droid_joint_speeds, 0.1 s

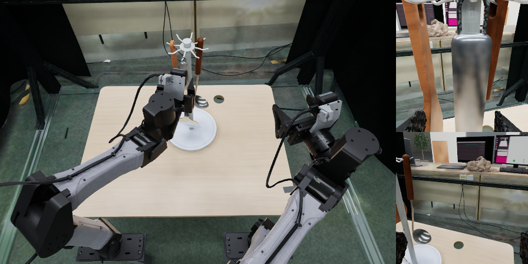R joints -44 46 48 -4 -63 -1, 272 -281 385, 95 32 -1, 32 -95 -1, 93. L joints -39 83 58 22 -26 0, 407 -1 330, 97 -22 -5, -23 -97 -2, 57. Camera -101 -47 861, 53 0 -85, -1 -100 -1

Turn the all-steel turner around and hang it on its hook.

[0.00, 0.00, 0.00, 0.00, 0.00, 0.00, 0.00, 0.01, -0.01, -0.02, -0.02, 0.03, 0.00, 0.40]
